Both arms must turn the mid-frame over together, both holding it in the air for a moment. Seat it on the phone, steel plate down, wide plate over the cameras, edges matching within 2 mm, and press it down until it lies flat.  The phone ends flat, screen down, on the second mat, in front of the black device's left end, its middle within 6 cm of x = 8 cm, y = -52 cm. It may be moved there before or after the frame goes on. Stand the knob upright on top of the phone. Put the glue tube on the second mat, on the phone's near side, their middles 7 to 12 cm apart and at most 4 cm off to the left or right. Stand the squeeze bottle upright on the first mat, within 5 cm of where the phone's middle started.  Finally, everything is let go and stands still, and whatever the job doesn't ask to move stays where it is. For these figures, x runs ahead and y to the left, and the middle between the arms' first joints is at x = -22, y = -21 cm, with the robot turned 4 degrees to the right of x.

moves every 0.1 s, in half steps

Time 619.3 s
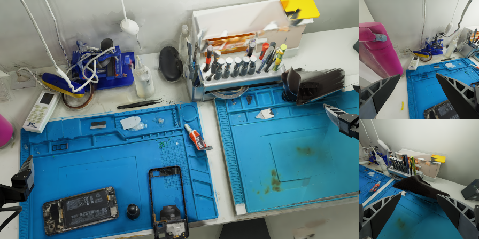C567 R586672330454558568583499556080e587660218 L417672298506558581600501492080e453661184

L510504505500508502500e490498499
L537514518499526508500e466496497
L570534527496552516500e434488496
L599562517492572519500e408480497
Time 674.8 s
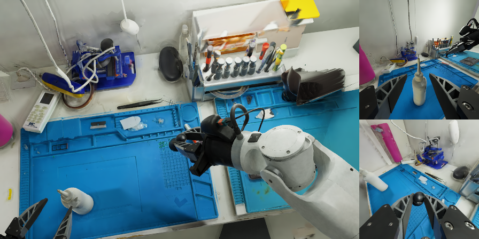C567 R504689313428559537557519580022e603650233 L441681276533527590594500466050e473644163

R640544511491534489490e521478408
R644544502491532485490e518470411
R645542492494530483490e518464417
R642536485494526481490e517460425
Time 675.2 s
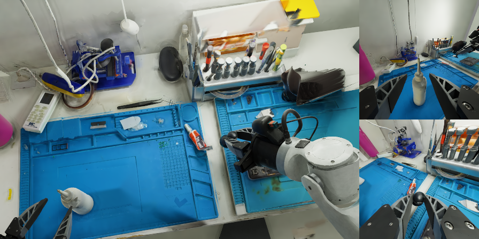C567 R533695316445566550575514565022e607645217 L441681276533527590594500466050e473644163

R637532479494524481490e514458433
R625524476494520481490e512460441
R611520474494516481490e509462451
R595514475496514484490e508464459
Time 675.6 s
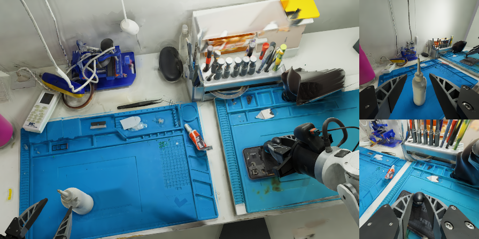C567 R558698314461574555584505554022e610638206 L441681276533527590594500466050e473644163

R577508477497510486490e507468467
R556506481497508490490e504476476
R533504487497504494490e501486486
R513504493e501494494
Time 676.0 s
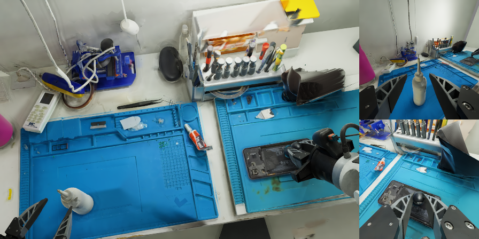C567 R567699311468576556587500550022e611633202 L441681276533527590594500466050e473644163

R504502496
R502502498
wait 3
R502510498
R502520498
R504522498
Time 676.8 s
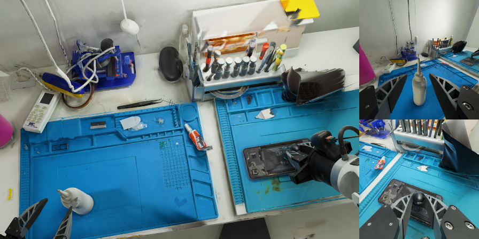C567 R567700311467577555586500550022e611634202 L441681276533527590594500466050e473644163

R506520501
R506516503
R506512503
R508508503500502500520
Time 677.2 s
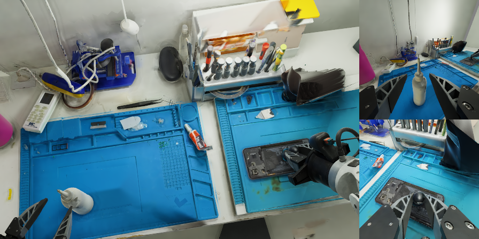C567 R567703311467577555586500550023e610634203 L441681276533527590594500466050e473644163

R506506501500502500520
R506504501500502500517
R506504501
R506504501
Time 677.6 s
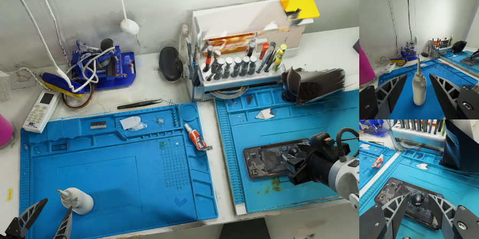C567 R567703311468577556587500550041e610634203 L441681276533527590594500466050e473644163

R504504500
hold
R504490496
R505478492
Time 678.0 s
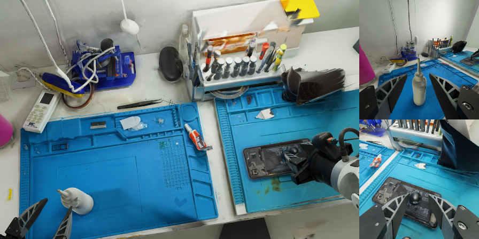C567 R569702311469577556587500549041e610634202 L441681276533527590594500466050e473644163

R499470488
R497470488
R499472488
R497472488
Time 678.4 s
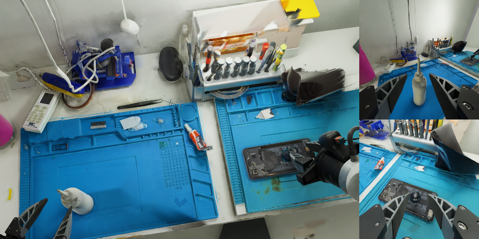C567 R570697309469577556587500549041e611631200 L441681276533527590594500466050e473644163

R495484489e509484495
R493494493e508488501
R494498497
R494496499
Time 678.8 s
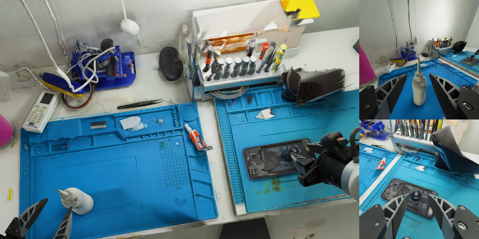C567 R570696308469577556587500549041e611630199 L441681276533527590594500466050e473644163

R494494499
R494496499
R496496502
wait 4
R496500502e500502502
R485504509502502504500e499510508
